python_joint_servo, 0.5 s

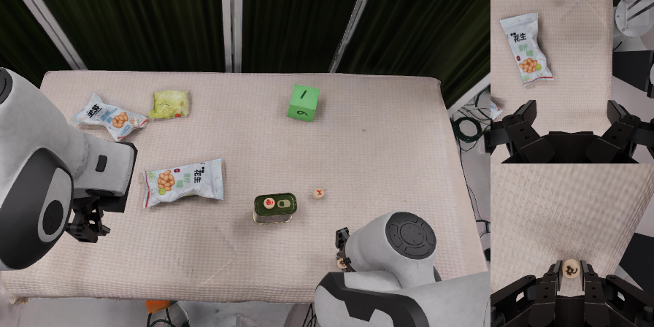R joints 14 0 -7 -173 -1 174 28, 294 -212 33, -1 0 -100, -90 -43 1, 22. L joints 7 -39 -5 -159 -4 119 49, 325 256 266, -2 -1 -100, -100 -1 2, 85. Camera 186 18 839, 38 2 -93, 9 -100 1
right.servo_j([0.253, 0.009, -0.123, -3.023, -0.018, 3.028, 0.483])
right.gripper.move(0.022)
left.servo_j([0.115, -0.672, -0.086, -2.773, -0.073, 2.083, 0.863])
left.gripper.move(0.085)

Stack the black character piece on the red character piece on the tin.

right.servo_j([0.362, -0.267, -0.041, -2.869, -0.023, 2.603, 0.678])
right.gripper.move(0.000)
